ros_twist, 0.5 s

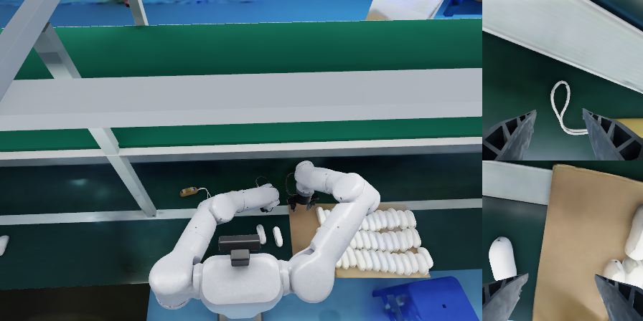R 368 -299 133, -21 -4 -98, 14 -99 1, 59. L 495 -83 38, 43 19 -88, -41 91 -1, 43. Camera -173 9 1390, 55 -3 -83, -4 -100 0

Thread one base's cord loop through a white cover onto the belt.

right_twist: {linear: {x: 0.000, y: 0.000, z: 0.000}, angular: {x: 0.00, y: 0.00, z: 0.00}}
right_gripper: {position: 0.060}
left_twist: {linear: {x: 0.001, y: -0.006, z: -0.006}, angular: {x: 0.01, y: -0.01, z: -0.01}}
left_gripper: {position: 0.044}
